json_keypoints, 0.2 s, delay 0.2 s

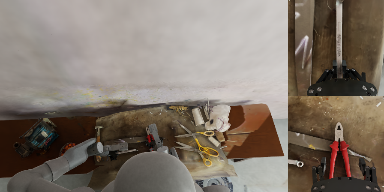R 337 -53 83, 51 15 -84, 29 -96 0, 69. L 278 183 23, 5 -36 -93, -99 -15 0, 10. Camera 61 15 1352, 42 -2 -91, -4 -100 0
{"right": {"points": [275.7, -71.1, 184.7, 324.3, -10.1, 83.2, 350.4, -95.6, 83.6]}, "left": {"points": [271.5, 225.3, 135.4, 263.0, 180.3, 23.5, 292.8, 184.8, 23.4]}}

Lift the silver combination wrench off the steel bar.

{"right": {"points": [272.1, -61.1, 179.3, 320.6, -0.3, 77.5, 346.6, -85.8, 78.1]}, "left": {"points": [270.7, 224.8, 128.1, 267.2, 180.6, 16.2, 287.0, 183.6, 16.1]}}
